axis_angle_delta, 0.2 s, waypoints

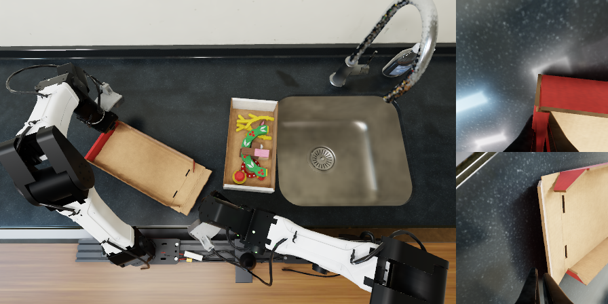R 134 67 64, 30 54 -79, 48 63 61, 6. L 383 396 30, 0 2 -100, -47 -88 -2, 8. Camera 90 1 780, 26 1 -96, 0 -100 -1

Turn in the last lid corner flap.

right position: -0.1 2.1 0.5; rotation: 0.17 0.52 -0.84 14.9; gripper: 0.7
left gripper: 0.0
